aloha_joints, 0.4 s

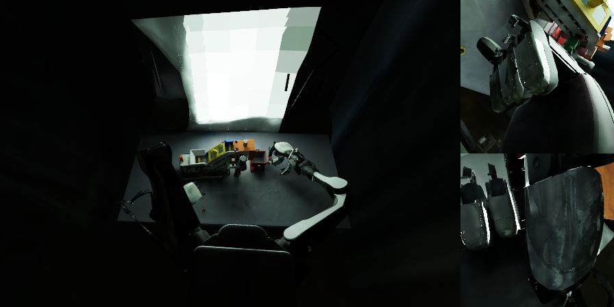R joints -41 -68 88 -4 26 -24, 529 -149 59, -7 76 -65, -99 -11 -2, 14, tips 30 91 72, 33 51 76, 27 73 8, 43 70 -3, 56 69 -17. L joints 108 -27 15 -10 -85 101, 212 253 118, 0 -1 -100, 80 -60 0, 31, tips 26 -97 80, 27 -40 82, 22 -72 16, 38 -71 6, 54 -70 -5. Camera -198 31 1221, 54 4 -84, 9 -100 2
[1.893, -0.465, 0.263, -0.169, -1.476, 1.759, 0.32, 0.026, -0.097, 0.080, 0.027, -0.040, 0.082, 0.022, -0.072, 0.016, 0.038, -0.071, 0.006, 0.054, -0.070, -0.005, -0.716, -1.194, 1.536, -0.077, 0.454, -0.414, 0.15, 0.030, 0.091, 0.072, 0.033, 0.051, 0.076, 0.027, 0.073, 0.008, 0.043, 0.070, -0.003, 0.056, 0.069, -0.017]

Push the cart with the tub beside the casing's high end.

[1.893, -0.465, 0.263, -0.169, -1.476, 1.759, 0.38, 0.026, -0.097, 0.080, 0.027, -0.040, 0.082, 0.022, -0.072, 0.016, 0.037, -0.071, 0.006, 0.054, -0.070, -0.005, -0.664, -1.226, 1.491, 0.014, 0.402, -0.536, 0.00, 0.030, 0.091, 0.072, 0.033, 0.051, 0.076, 0.027, 0.073, 0.008, 0.043, 0.070, -0.003, 0.056, 0.069, -0.017]
